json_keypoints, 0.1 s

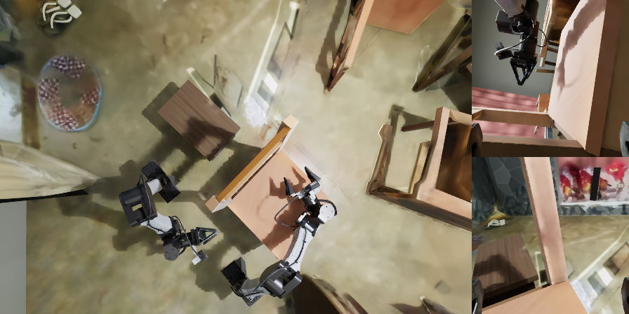R 493 -57 546, 20 98 -6, 97 -21 -12, 98. L 76 -29 504, 90 -43 -4, -14 -21 -97, 97. Camera 289 88 1667, 5 6 -100, 77 -63 0
{"right": {"points": [468.5, -174.2, 552.7, 435.7, -44.6, 552.8, 550.0, -69.1, 538.7]}, "left": {"points": [-32.4, 22.0, 508.6, 68.0, -41.5, 447.5, 84.1, -16.8, 561.2]}}

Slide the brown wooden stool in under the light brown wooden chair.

{"right": {"points": [446.8, -194.8, 587.3, 425.2, -62.9, 582.8, 537.7, -97.3, 577.4]}, "left": {"points": [-32.1, 48.6, 527.0, 64.4, -23.1, 468.5, 88.5, 18.6, 576.5]}}
